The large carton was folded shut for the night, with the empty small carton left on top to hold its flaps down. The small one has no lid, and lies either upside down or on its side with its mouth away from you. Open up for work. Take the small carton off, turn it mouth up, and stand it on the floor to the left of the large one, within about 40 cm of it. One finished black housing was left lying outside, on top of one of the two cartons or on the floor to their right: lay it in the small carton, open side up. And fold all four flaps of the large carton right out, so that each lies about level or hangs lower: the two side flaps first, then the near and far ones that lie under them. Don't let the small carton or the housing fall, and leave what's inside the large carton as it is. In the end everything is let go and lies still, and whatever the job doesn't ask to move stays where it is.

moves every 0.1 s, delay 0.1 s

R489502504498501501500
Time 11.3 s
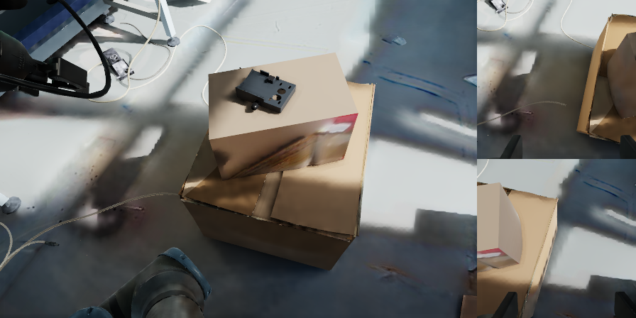C557 R594591340500587549600502498088 L414594347502589546600500495087

R479504507497502502500
R458507514494505503486
R446509518492507504486
R432511523490508505476
R429513524489508506489
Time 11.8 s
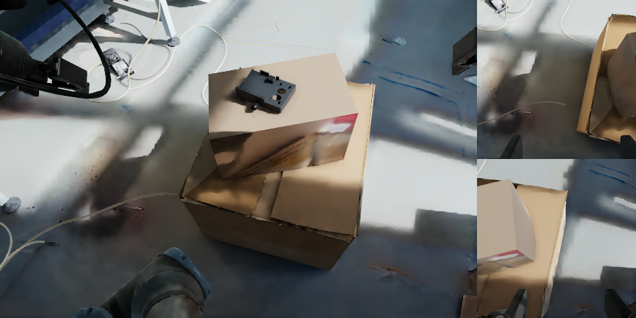C557 R575595347499591540599506489073 L414594347502589546600500495087

R426513524489509506480
R426513524489509505491
R425513524489509504486
R425513525489509503494
R425513525489510502492
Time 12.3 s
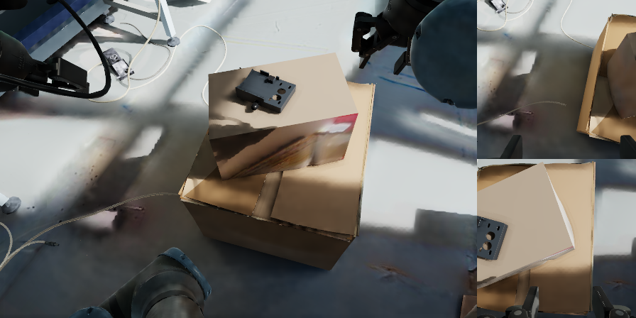C557 R541601359496597524596511473048 L414594347502589546600500495087

R426513525489510501500
R425514524489510500500
R425514524489510499500
R427515524490510498500
R429516523490510498500
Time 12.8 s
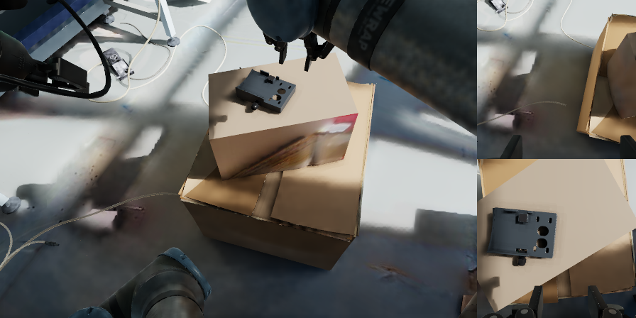C557 R505608372499600506589504455045 L414594347502589546600500495087

R449525516492508499500
R469534509494506499500
R490525503498503500500
R496511501
hold
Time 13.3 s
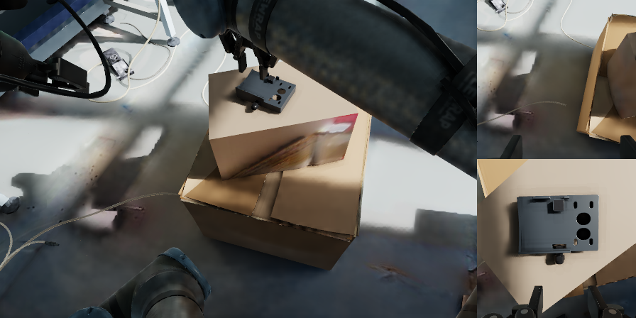C557 R494617376500600500586500449045 L414594347502589546600500495087

hold
hold
R498511500
R498522500
R497540500
R497550500499499499500
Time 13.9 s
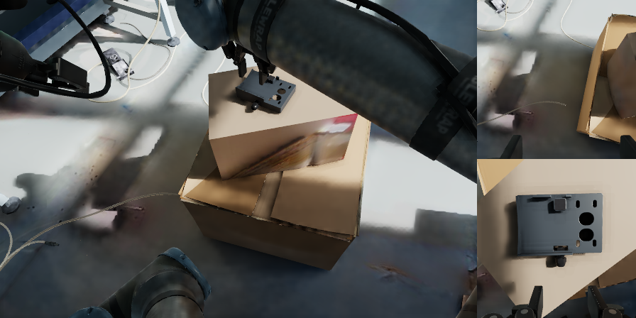C557 R493626376500600500586500449045 L414594347502589546600500495087

R498551501
R499544502
R500533502
R501527502
R502519502
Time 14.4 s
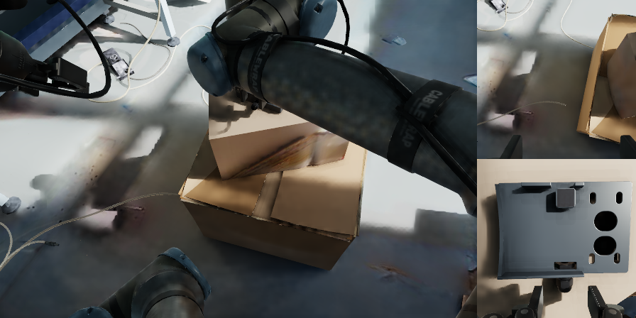C557 R493642376500600500586500450045 L414594347502589546600500495087

R502517503
R501509502500500500460
R501505501500500500460
R501501501500500500460
R501500501500500500475
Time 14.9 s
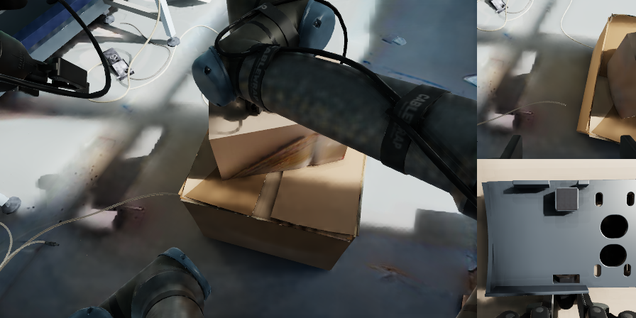C557 R493646377500600500586499450018 L414594347502589546600500495087

R500500501500500500483
R500500501500500500483
R500500501500500500483
R500484501
R500468501
R500445500500498500490
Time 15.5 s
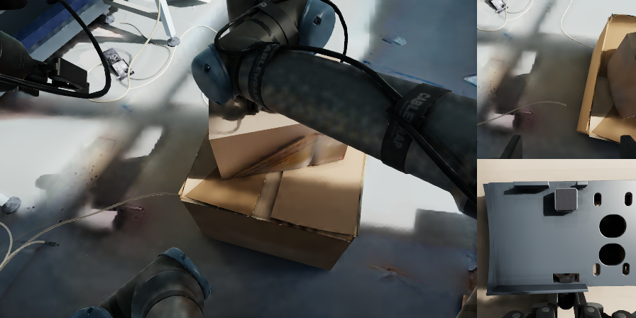C557 R493642377501600499586499450017 L414594347502589546600500495087

R501433500
R511435484500496501490
R520446468500496501490
R532470448500495500490
R537487440501496500490
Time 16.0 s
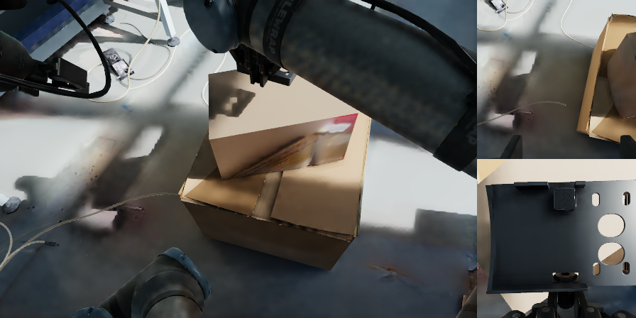C557 R499616367500600499589500454017 L414594347502589546600500495087

R542501434501496500490
R541501435501496500490
R539511437500495500490
R538520439500495500490
R531540449500495500490
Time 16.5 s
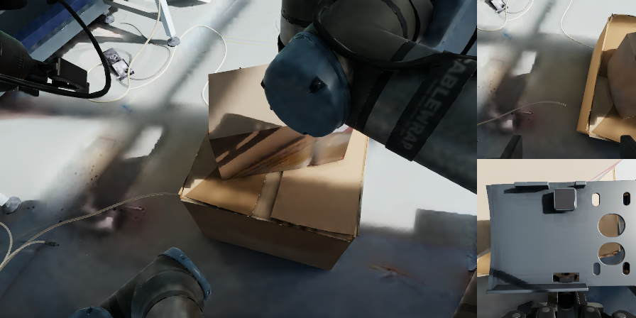C557 R518620337500600500592500461017 L414594347502589546600500495087

R526553458500495500490
R516568474500495500490
R510572484500496500490
R503576494500496500490
R501576497500496500490
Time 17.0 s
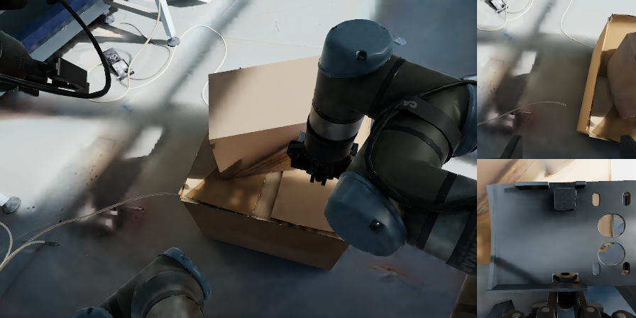C557 R525649325500600500594500467017 L414594347502589546600500495087

R500577500500496500490
R500577500500496500490
R500572500500497500490
R501566499500497500490
R501549499
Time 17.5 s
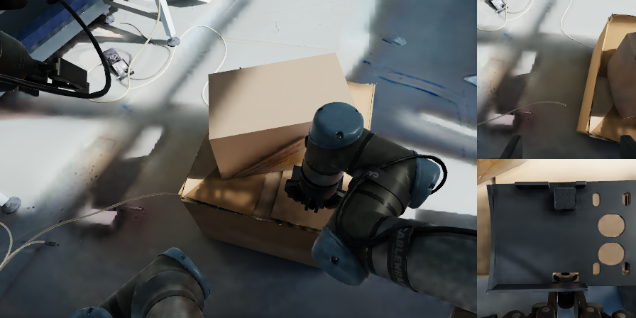C557 R525686325500600500596500473017 L414594347502589546600500495087

R501535499
R500521500
R500519500
R500516500
R501517499
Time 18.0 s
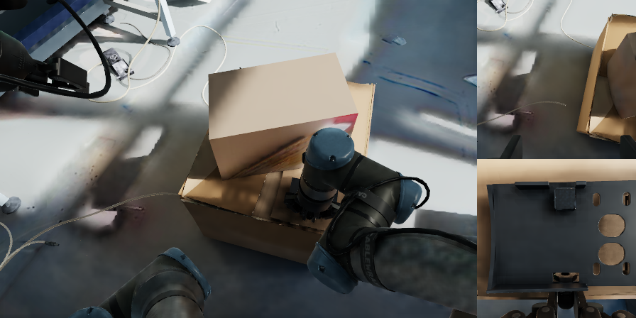C557 R525695325500600500596500473017 L414594347502589546600500495087

R501510499499500500528
R501505499499500500528
R500500500500500500528
R500500500500500500517
R500488500
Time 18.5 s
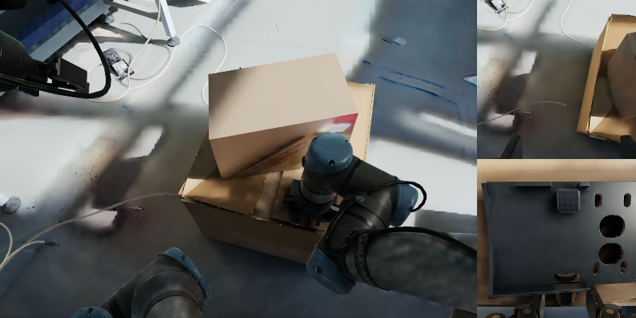C557 R525698325500600500596500473045 L414594347502589546600500495087

R500477500
R504459504500502504500
R508451507500505507500
R530453522501510517494
R547463535503513523494
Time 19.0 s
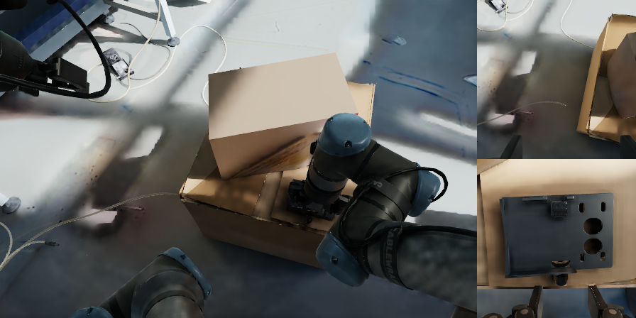C557 R531679329486599501593513466042 L414594347502589546600500495087

R562471543504515528490 L504509505499499494500
R560471542503515528495 L508518509497498488500
R561471542503515528491 L515536518494495477487
R561470544503515528495 L519546523492494471487
R559471547504515528491 L523557529491492464477
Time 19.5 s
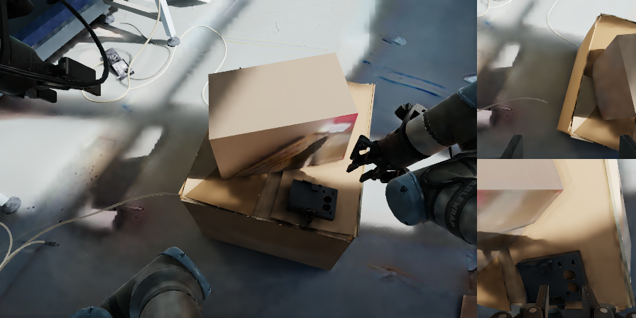C557 R557667346450586513571549449030 L419605352522589541597476501073

R558471550505515529495 L524560530490492462489
R545476560508513528493 L525563531490492460479
R535480568511512527500 L526562532490492460489
R515488575514510523500 L526562532490492460479
R504494575515509520500 L525561532489492460489
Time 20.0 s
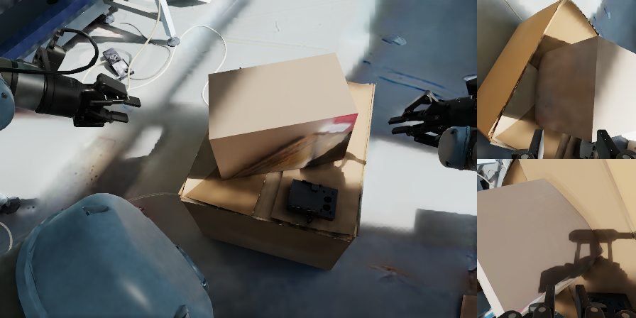C557 R576656378423550539528582451022 L432635368571563533558422522046

R492502566516506515500 L525561532490492460478
R489507555516504513500 L525560532490492461489
R484516537518502510500 L528560530491493465482
R482523527520501508500 L531560527492494468493
R481529512522500505500 L532549519495496480492
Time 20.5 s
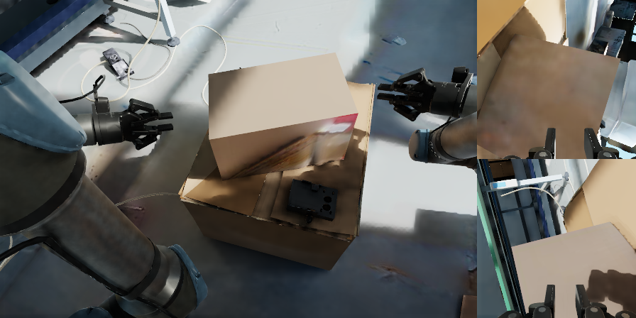C557 R572660398419524553511596473022 L443660381591524535509408539022

R481530506522499504500 L529538512497498490500
R488521501513499502500 L518519504
R494510501505499501500 L508508501
hold
hold
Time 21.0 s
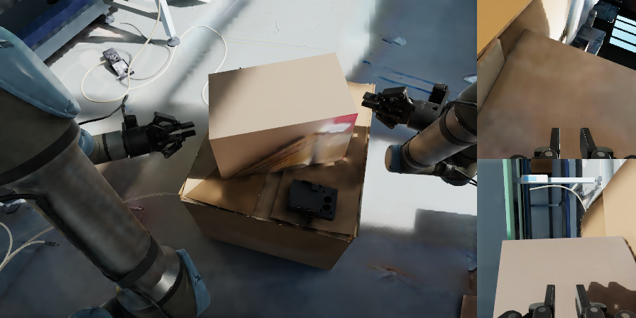C557 R567668400418511556508599493022 L451670383592517536500409541021

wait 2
R489501498 L511500502
R478501497 L521500503
R474501496 L526500504
R477500496 L523499503
R484499497 L517499503
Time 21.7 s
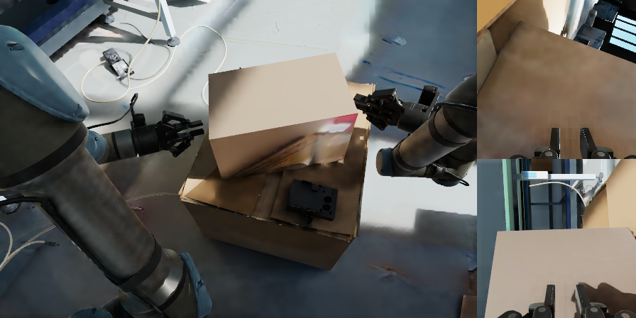C557 R558668398418511556508599492022 L459670385592517536500409541021

R488499498 L513499502
R491498499 L509500502
R491498499 L509500501
R494498499 L505500500
R498499499 L503501500
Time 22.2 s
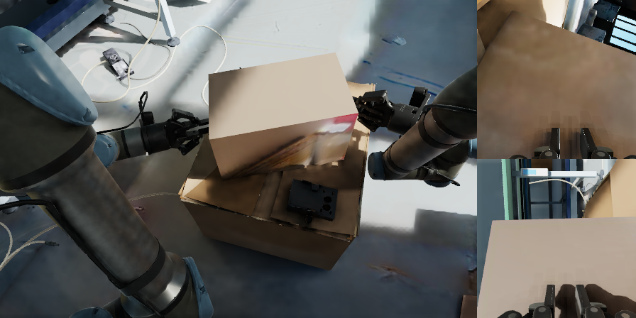C557 R554668398418511556508599492022 L463670385592517536500409541021

hold
hold
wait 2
R498499499
R498499499 L502501499
R498499499 L502501499
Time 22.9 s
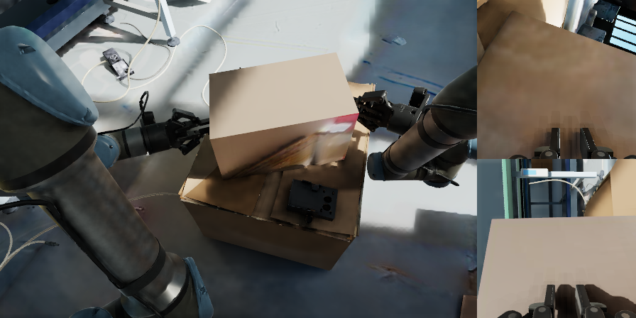C557 R554668398418511556508599492022 L463670385592517536500409541021

R498499499 L502501499
R498499499 L502501499
R498499499 L502501499
R498499499 L502501499
R498499499 L502501499
R498499499 L502501499
R498499499 L502501499
R498499499 L502501499
R498499499 L502501499
R498499499 L502501499
R498499499 L502501499
R498499499 L502501499
R498486500494500499500 L502487500495501499500
R498473500489501499500 L501474502490501498500
R498467500480501498500 L501468505480502497500
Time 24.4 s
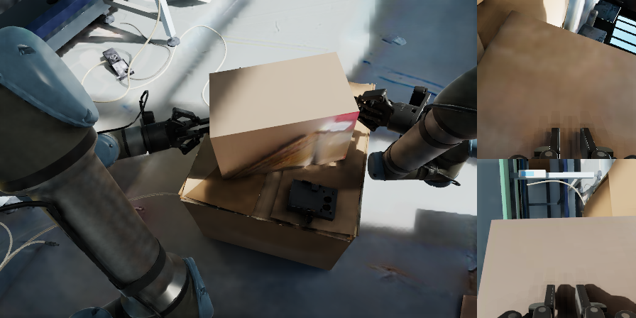C557 R554663398419517556509598482022 L463664386592518534499413549022

R498472500474501497500 L500473506473502497500
R498479500470501496500 L501479507469503496500
R498483500470502496500 L500483506469502496500
R498489500470502496500 L501489506469502496500
R498492499469502497500 L501493506469502497500
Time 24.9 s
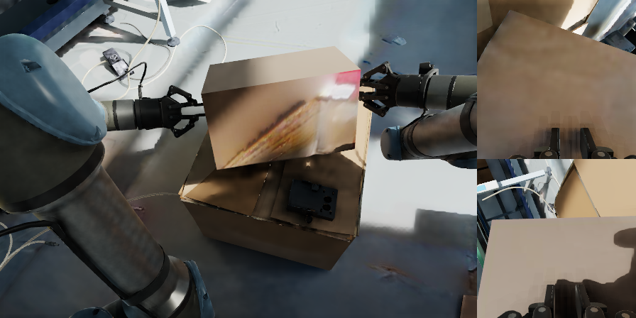C557 R554656399422543545512581443022 L463656389594526522498441581022

R498496499469501497500 L501498506469503497500
R498499499470502497500 L501501506469503497500
R498501499470501497500 L501504505468502497500
R498502498470502497500 L501504505469502497500
R498502497469501498500 L501505504469502497500
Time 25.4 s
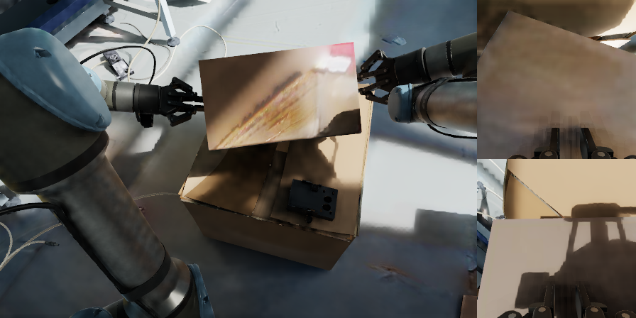C557 R554656399425563520512543411022 L463656391596529504499488599022

R499502497469502498500 L502504504469503497500
R499502497469502498500 L502505503468502497500
R499504496469502498500 L502505502468502498500
R498504496469502498500 L501505502469502498500
R498505496469502499500 L502504502469503498500
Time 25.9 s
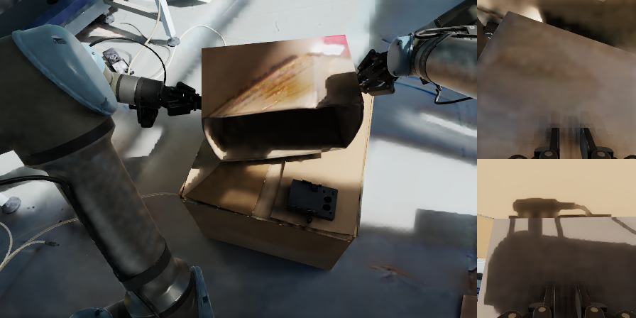C557 R555658397427567489509494401022 L463658393596524487503537593022

R499504495469502499500 L502504502469502498500
R499504494469502499500 L502505501468502499500
R499502494469502499500 L502504500469502499500
R499503494469502500500 L502504499469502499500
R499502494469502500500 L502504499469502499500
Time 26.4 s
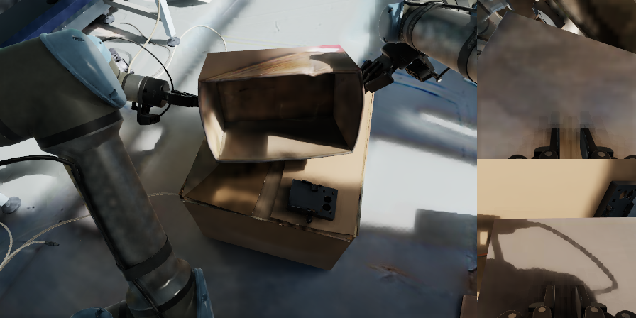C557 R555660394427555460506447415022 L463659393596513475506577564022

R499502493469502500500 L502504499468502499500
R499502493469502500500 L502504499468502499500
R499503493469502500500 L502504498468502499500
R499507493469502500500 L502508498469502499500
R498510493469502500500 L502511498469502500500
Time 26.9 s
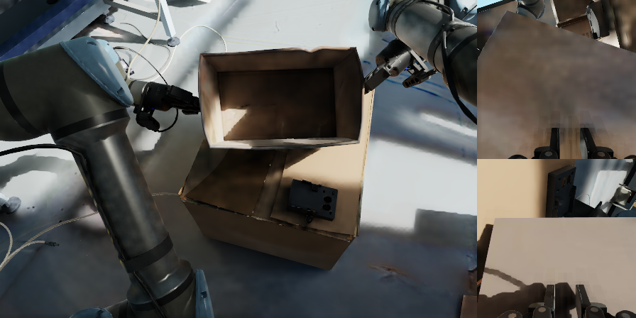C557 R555662390425526439505410456022 L463661393595497469507599513022

R498514492469502500500 L502515498469502500500
R498516493469503500500 L502517498468503500500
R498519493471502501500 L502521498470502500500
R498521494473502501500 L502522497473502500500
R498519496482501501500 L502520498482501500500
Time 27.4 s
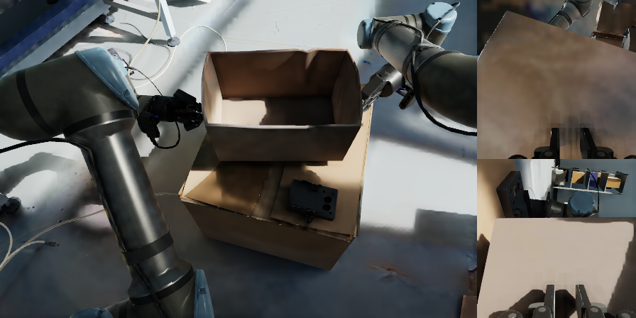C557 R555669387424498436505400497022 L463669392594485471506595470022

R498516499489502500500 L502517499488501500500
R498514501496501500500 L501515500495500500500
R498514501 L501515500497500500500
R500510500 L498510500
R503505500 L495506500
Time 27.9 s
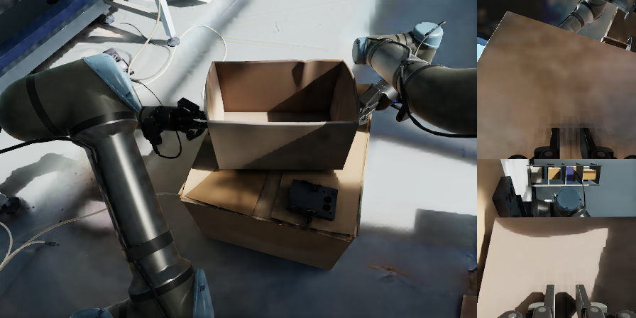C557 R555676386423491437506400507022 L463675392594482472506592460022

R516496496 L481495496
R528489492 L468487493
R541478481506496502500 L461466490507507504500
R546473474514492504500 L463451490514514507500
R539474468525487507507 L477438493523523511500
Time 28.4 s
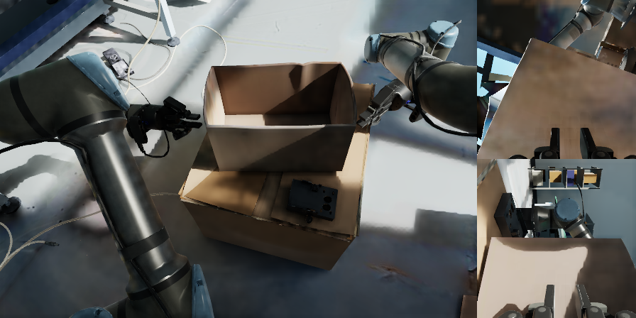C557 R567670381426494433508400500022 L451665389592488463499595467022

R527479467531484509507 L489436496526527512500
R518481466535481510511 L504439496529529514500
R518481466535480510505 L509445494530529514500
R518482467535481510509 L520457490531527514505
R518482467535481510505 L528465488532526514505
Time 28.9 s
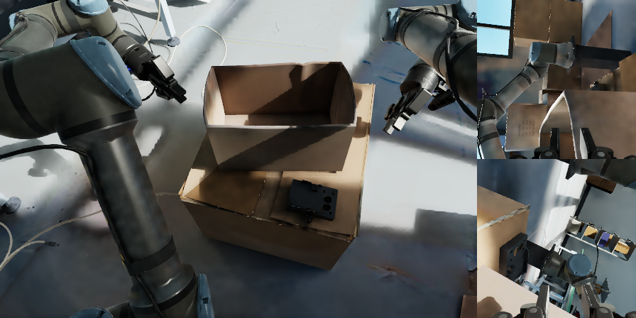C557 R578661364448529420530419451036 L453638385563535430474594524024

R517482467536480510508 L542478482534524513511
R518482467535480510500 L550486479535523513507
R518482467535479509506 L559496476536522513514
R518482467534478507500 L562499476536522513508
R518481467533477505500 L566501474536522512515
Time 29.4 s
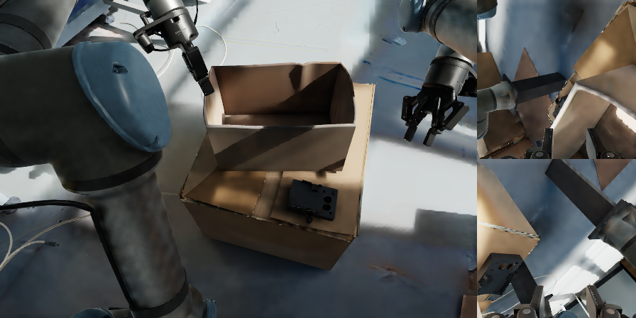C557 R585654350465563431557455431044 L475634376530577444476563574041

R518482468531477503500 L566500474536522512508
R519482468531476502500 L565500475536521512515
R519482467532475500500 L564500476536521513508
R519480466532474498500 L549510482529516510510
R519480465532475497500 L534520487522512507500
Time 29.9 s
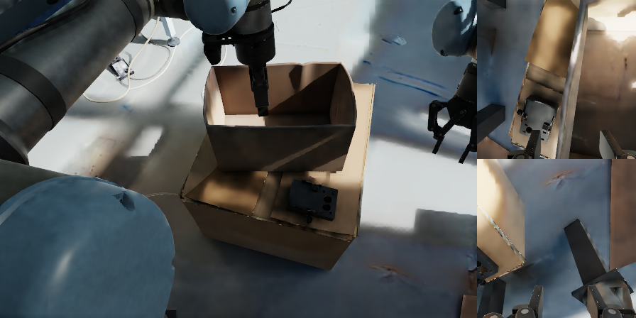C557 R594646335486591461583489445045 L504634365502600491500509600057

R518481468529476496500 L514517495510505503500
R517483470527478496500 L506506498504502501500
R513487477521483496500
R510490482516487497500
R505495491508494498500
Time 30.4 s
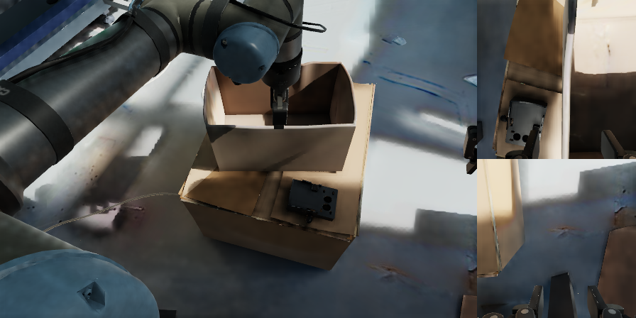C557 R601638322500600499596500472045 L507639363500600500504500600059

R502498496503497499500
hold
hold
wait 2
L499514499499501498500
L497527498499502497500
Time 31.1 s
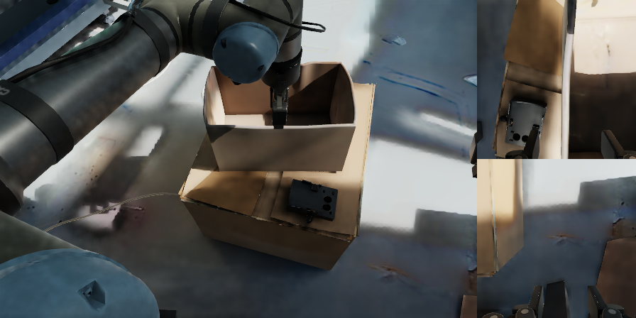C557 R601638322500600500596500474045 L507640363500600500504500600059

L497538497499502497500
L499539498
L500534499500500500485
L500528500500500500485
L500515500500500500460
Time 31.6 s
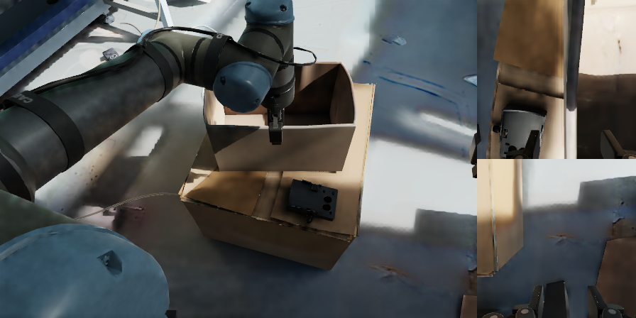C557 R601638322500600500596500474045 L506656363503600499506501600044

L500506499500500500460
L500500499500500500460
L500500499500500500473
L500500500500500500490
L500500500500500500490
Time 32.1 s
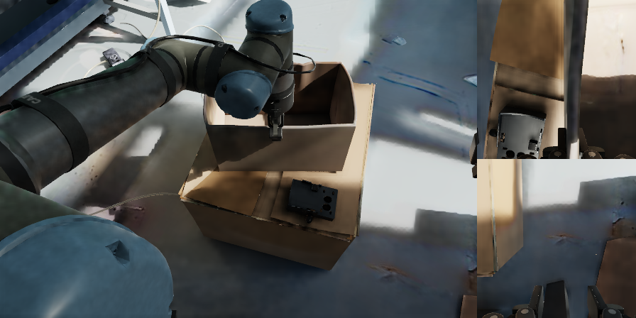C557 R601638322500600500596500474045 L506657363503600499506501600010

L500500500500500500490
hold
R489503500 L497485502500498500490
R478507501 L494470505500497500490
R457513501 L474467521500492500490
R445517502 L457477536500489500490
R431522502 L442490548500485501490
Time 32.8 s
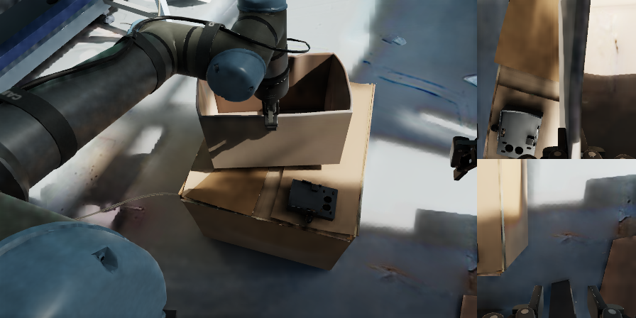C557 R585643322500600500597500474045 L496648372503600499495501600010

R426523502 L441496549500485501490
R423524502 L439500549501485501490
R423524501 L439499549501486501490
R423525502 L439499550501486501490
R423525501 L439499551500485501490
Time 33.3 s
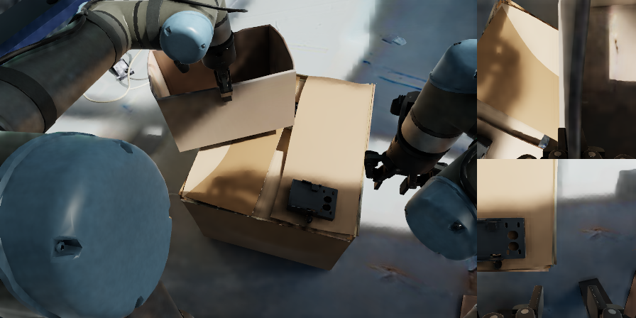C557 R550654324500600500597500474045 L468647395501600500473500596010

R425526502 L439500550500485500490
R427527501 L439500550500485500490
R448532501 L439500549500485500490
R468536501 L440501549500485501490
R490525500 L440509549500484501490
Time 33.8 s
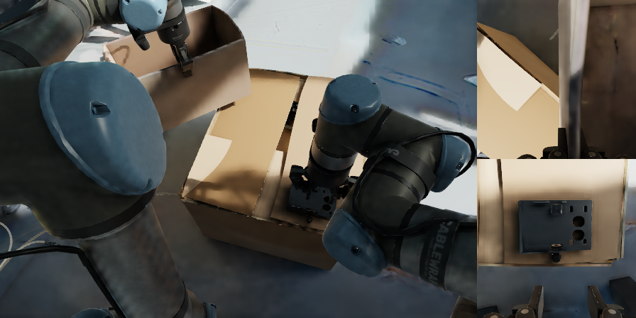C557 R526667325500600500597500474045 L443647416501600500452500588010

R496511500 L441516548500483501490
L446531544500481501490
L450541540501480501490
L462557531501480501490
L469565525501480501490
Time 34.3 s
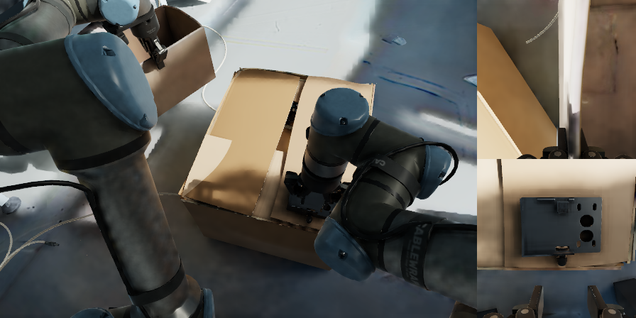C557 R525670325500600500597500474045 L420662436499600501429498570010

L483574514500482501490
L489577508500483501490
L497579502500485500490
L498579501500485500490
L500579499500485500490
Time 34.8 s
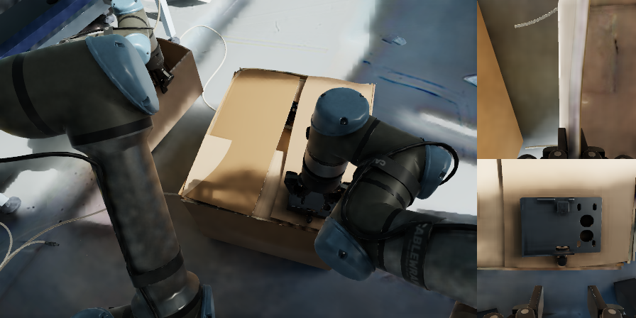C557 R525670325500600500597500474045 L415697440498600502413498549010

L500579499500485501490
L500578499500487501490
L501577500500489501490
L501564500500492500490
L501552500500495500490
